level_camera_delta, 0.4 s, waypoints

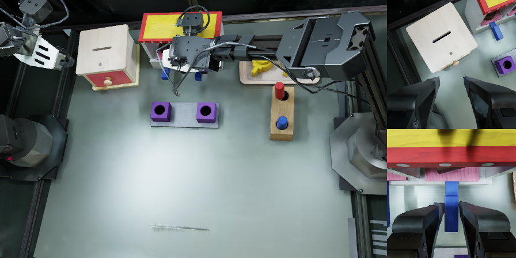R -132 792 477, 3 94 35, 99 1 -13, 18. L -438 622 438, 21 90 37, 87 0 -49, 34. Camera 854, -17 92 35, 98 18 0

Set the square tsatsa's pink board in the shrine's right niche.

R499500500500500500516 L500500500500500500499
